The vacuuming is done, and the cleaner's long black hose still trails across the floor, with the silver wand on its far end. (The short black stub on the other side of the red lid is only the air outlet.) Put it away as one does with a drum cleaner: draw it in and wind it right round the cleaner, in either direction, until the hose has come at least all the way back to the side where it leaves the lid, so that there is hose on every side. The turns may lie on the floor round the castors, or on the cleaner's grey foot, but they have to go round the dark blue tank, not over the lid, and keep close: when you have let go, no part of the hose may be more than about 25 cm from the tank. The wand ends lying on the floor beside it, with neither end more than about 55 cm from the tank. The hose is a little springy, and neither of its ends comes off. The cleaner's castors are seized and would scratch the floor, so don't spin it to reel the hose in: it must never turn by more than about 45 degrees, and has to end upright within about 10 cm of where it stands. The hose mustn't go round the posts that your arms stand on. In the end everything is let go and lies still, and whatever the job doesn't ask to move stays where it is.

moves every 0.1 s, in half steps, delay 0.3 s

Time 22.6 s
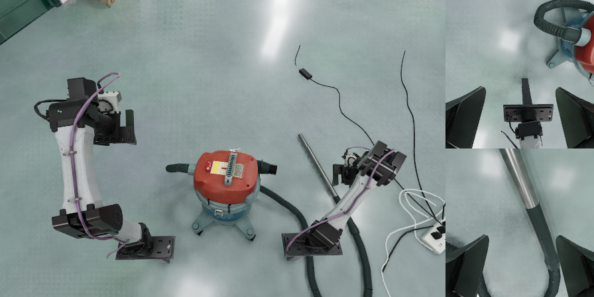C557 R646781378500596529600501497083 L414658357501588547600498502087

R475514591516468501500
R486504554512480501500
R495496534508490500500
R499492522508494500500
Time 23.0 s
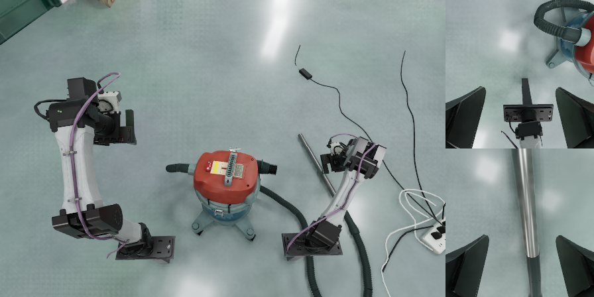C557 R639787397492593535598501520083 L414658357501588547600498502087

R501490525508496500500
R503490525508496500500
R503490525508498500500
R503492523508498500500
